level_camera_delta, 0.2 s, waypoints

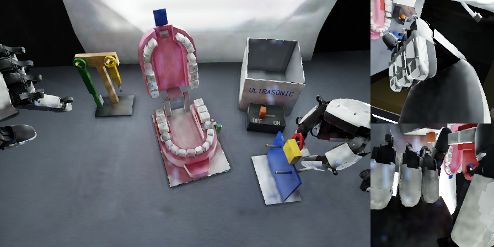R 223 428 235, -87 50 -7, 8 -1 -100, 32, tips 38 101 70, 40 44 76, 25 72 4, 39 72 -9, 54 69 -26. L -235 279 222, 40 92 0, 86 -37 35, 54, tips 28 -109 71, 31 -32 74, 17 -69 6, 32 -69 -7, 46 -70 -20. Camera 485, -4 81 59, 100 5 0

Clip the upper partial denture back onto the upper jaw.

R519495503502500498468 L502501498500500499505t500500500i500499500
